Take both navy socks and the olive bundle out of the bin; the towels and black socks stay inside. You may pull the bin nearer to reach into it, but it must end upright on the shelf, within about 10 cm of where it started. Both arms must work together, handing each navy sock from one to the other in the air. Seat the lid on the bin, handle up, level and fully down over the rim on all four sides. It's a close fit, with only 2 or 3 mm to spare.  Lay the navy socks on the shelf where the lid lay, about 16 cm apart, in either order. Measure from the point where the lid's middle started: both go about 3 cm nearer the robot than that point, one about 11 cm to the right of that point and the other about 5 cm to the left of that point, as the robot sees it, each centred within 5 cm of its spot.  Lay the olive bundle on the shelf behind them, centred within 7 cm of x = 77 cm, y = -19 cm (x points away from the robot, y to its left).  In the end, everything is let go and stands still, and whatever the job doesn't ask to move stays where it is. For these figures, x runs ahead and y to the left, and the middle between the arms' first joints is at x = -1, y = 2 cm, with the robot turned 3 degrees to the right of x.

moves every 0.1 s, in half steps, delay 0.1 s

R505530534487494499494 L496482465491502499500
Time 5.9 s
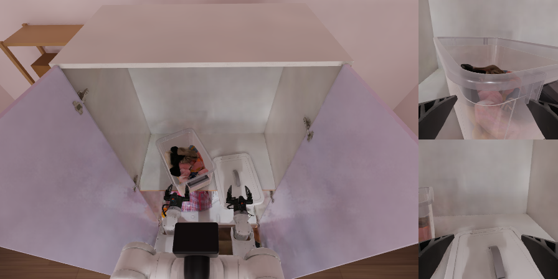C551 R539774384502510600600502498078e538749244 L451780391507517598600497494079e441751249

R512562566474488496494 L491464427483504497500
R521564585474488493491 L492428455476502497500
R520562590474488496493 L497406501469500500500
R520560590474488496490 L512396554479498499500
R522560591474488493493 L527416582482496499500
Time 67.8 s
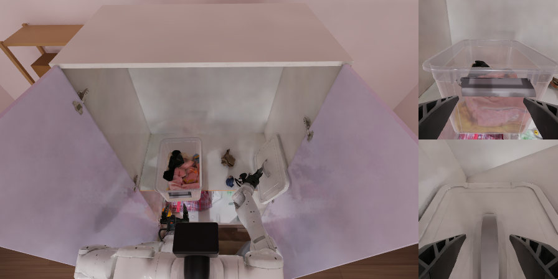C551 R578784417552518583534406499051e558745293 L452771356499521598600500501075e383725281

R504500500
R504500500
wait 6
R517502527
R534506556
R535504561501502498500
R528502554
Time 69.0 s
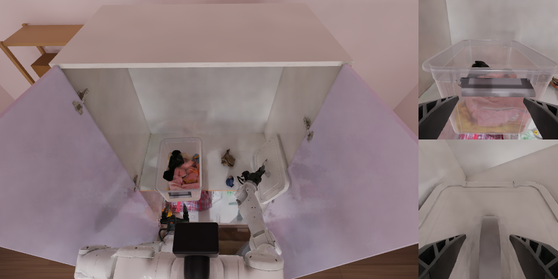C551 R585786425552517583533406499051e557742299 L452771356499521598600500501075e383725281

R512500531500500500460
R502494513502500501460
R496500502500500500462
R497498501500500500476
R496496502500500500475
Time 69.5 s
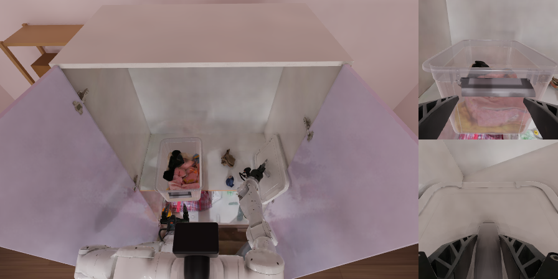C551 R586786429553518583533406499025e555739306 L452771356499521598600500501075e383725281

R497496501502500501475
R491470504
R482442506
R476412509
R474402508
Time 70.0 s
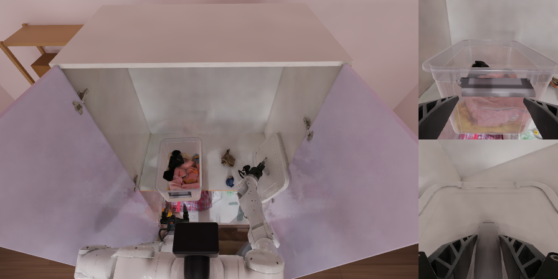C551 R583777429553519583534406500025e557739304 L452771356499521598600500501075e383725281

R462414512504498516490
R452432513504498533490
R451442512505500538490
R453446511505502538490
R451450512505500538490
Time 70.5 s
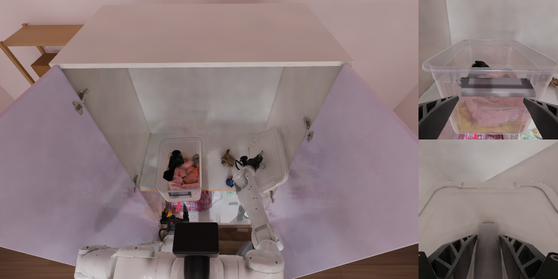C551 R573762432547531583557418499025e559739303 L452771356499521598600500501075e383725281

R448446516507500539490
R450448514507500539490e462502512
R447448514507500539490e458502515
R445456513503498542490
R442460514504496540490
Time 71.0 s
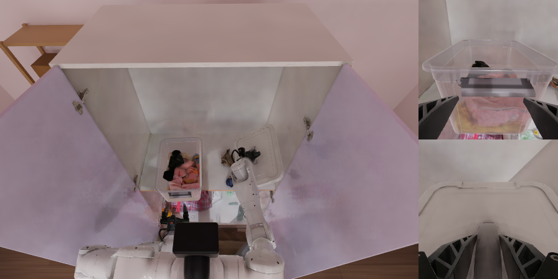C551 R561753434534543584580440497025e552739305 L452771356499521598600500501075e383725281

R444458515505496538490
R440466515502494539490
R439466516502494539490
R439466516504496540490e452492518
R418472511503496537490e438494514
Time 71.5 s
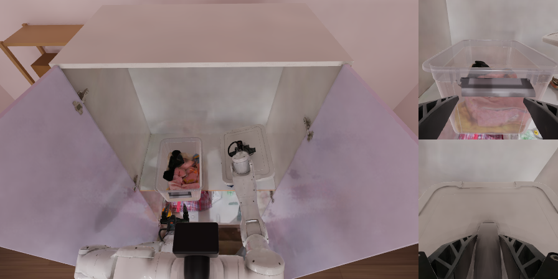C551 R545745438512551585597475501025e543738309 L452771356499521598600500501075e383725281

R395480507503494534490
R379490499503494523490
R379496495503498511490
R372504490500498507490
R371506489500496507490
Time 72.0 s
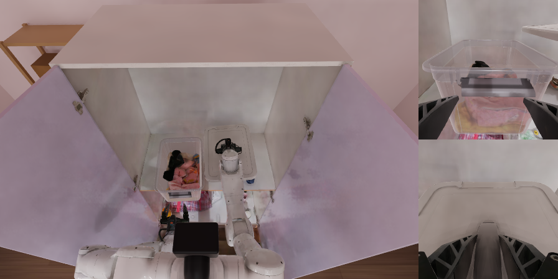C551 R522744438502551586600491503025e528736310 L452771356499521598600500501075e383725281

R372504488500496507490
R373506489500496507490
R372506488500496507490
R375506487501498505490
R372504488501496505490e461478499
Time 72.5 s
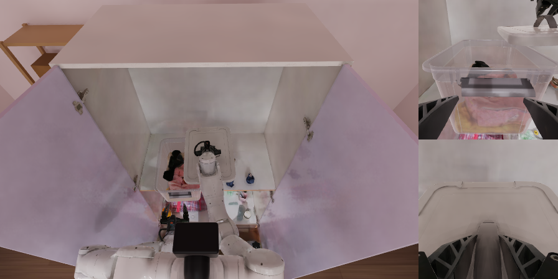C551 R489746435499550587600496504025e511732308 L452771356499521598600500501075e383725281

R372502488500496507490e473476509
R387504490
R390510485503498502490
R407520483
R425522485
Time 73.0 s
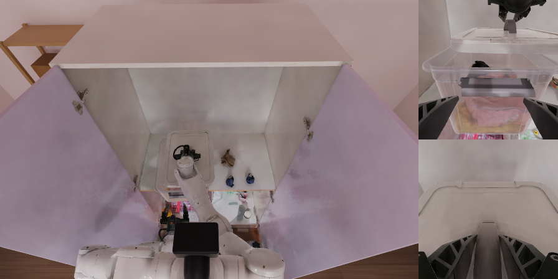C551 R461751431496550587600501505025e505726310 L452771356499521598600500501075e383725281

R437524485
R439522484
R465508493
R490494501
R496490502
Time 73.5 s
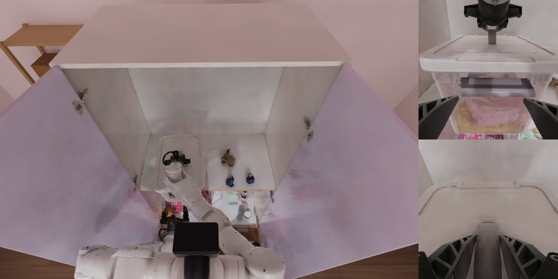C551 R450757428496550587600499505025e504722313 L452771356499521598600500501075e383725281

R497494501
R497494501
R497492501
R497494501
R497494501
R497494501
R497494501
R497494501
R497494501
R497494501
R497496501
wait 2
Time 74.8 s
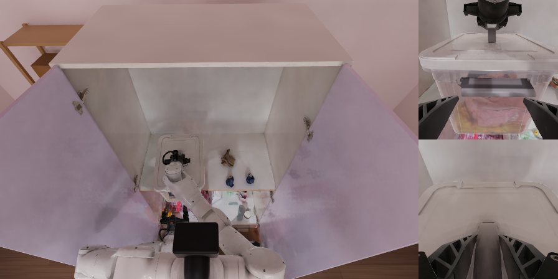C551 R450756429496549587600500505025e504722313 L452771356499521598600500501075e383725281

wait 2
R496502500500498500490
R493502500501496503490
R496508500
R503516499
R504522500e513494513
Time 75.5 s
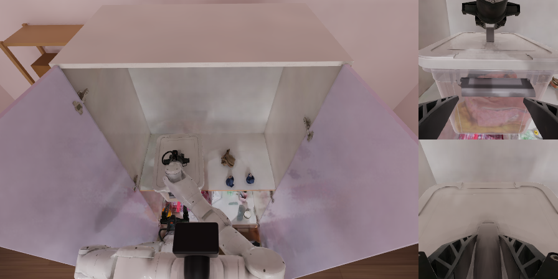C551 R449756429493548587600501507025e504722314 L452771356499521598600500501075e383725281

R503524502497500498490e513490517
R509518508496500495490
R510524506495500497490
R505522503496500500490
R503522499
